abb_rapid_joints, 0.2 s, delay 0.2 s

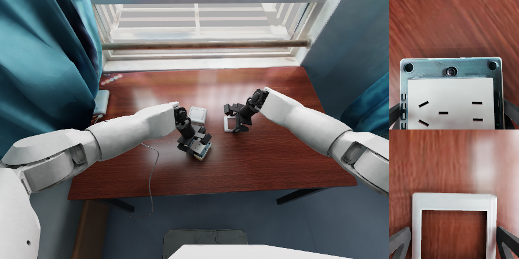R joints -46 -30 71 57 -3 -12 56, 635 -126 14, -1 41 -91, 100 0 -1, 90. L joints 51 33 -89 -73 3 -2 60, 507 51 23, -26 -39 -88, -84 54 1, 89. Torso joints -201. Base. Head 0 61. Camera 158 61 824, 48 0 -88, 0 -100 0
T_ROB_R: MoveAbsJ [-45.7,-29.9,71.1,56.9,-3.4,-12.2,56.3], vmax, fine, tool0;
T_ROB_R: g_MoveTo 89.7;
T_ROB_L: MoveAbsJ [51.3,33.0,-88.7,-72.5,3.4,-2.2,59.9], vmax, fine, tool0;
T_ROB_L: g_MoveTo 89.3;
Set_torso [-200.6];
Set_base [0.0,0.0,0.0];
Set_head [0.0,61.4];

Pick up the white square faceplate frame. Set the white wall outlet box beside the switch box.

T_ROB_R: MoveAbsJ [-45.4,-30.5,71.0,57.9,-3.1,-12.5,55.7], vmax, fine, tool0;
T_ROB_R: g_MoveTo 77.6;
T_ROB_L: MoveAbsJ [51.0,33.7,-88.6,-73.2,2.9,-2.5,59.1], vmax, fine, tool0;
T_ROB_L: g_MoveTo 77.1;
Set_head [0.0,61.5];
